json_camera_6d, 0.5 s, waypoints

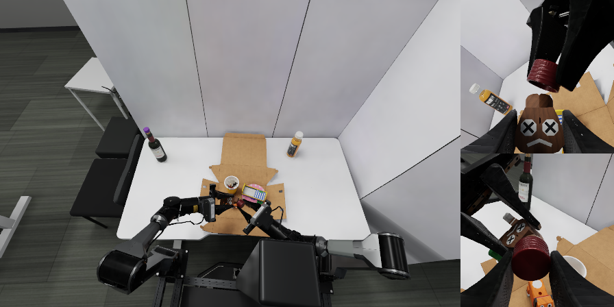R 48 200 783, -72 -43 54, 65 -69 33, 28. L 0 185 800, 94 -3 34, -1 99 12, 35. Camera 1022, -1 -55 -84
{"right": {"position": [0.048, 0.200, 0.783], "rotation": [-0.226, -0.586, -0.778, 0.651, -0.685, 0.327], "gripper": 0.028}, "left": {"position": [0.000, 0.185, 0.800], "rotation": [0.343, 0.117, -0.932, -0.009, 0.993, 0.122], "gripper": 0.035}}

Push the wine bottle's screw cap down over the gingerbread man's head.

{"right": {"position": [0.040, 0.202, 0.789], "rotation": [-0.251, -0.586, -0.770, 0.654, -0.689, 0.312], "gripper": 0.019}, "left": {"position": [0.001, 0.185, 0.800], "rotation": [0.349, 0.111, -0.930, -0.004, 0.993, 0.117], "gripper": 0.000}}
